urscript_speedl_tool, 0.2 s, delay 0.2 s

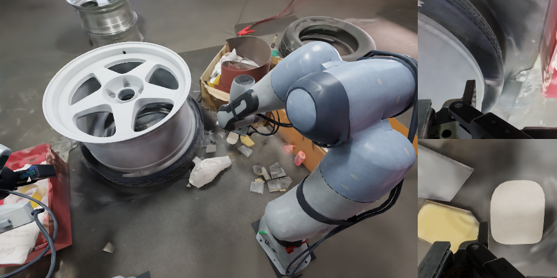R 124 811 552, -1 100 1, -91 -1 42, 69. L -460 492 184, -17 90 41, -92 0 -39, 88. Camera 869, 0 84 54, 100 0 0

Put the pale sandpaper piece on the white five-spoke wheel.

speedl(in_tool([-0.002, -0.001, 0.016, 0.00, 0.00, 0.00]), a=5) # right
rq_move(55) # right
speedl(in_tool([0.000, 0.000, 0.000, 0.00, 0.00, 0.00]), a=5) # left
rq_move(0) # left
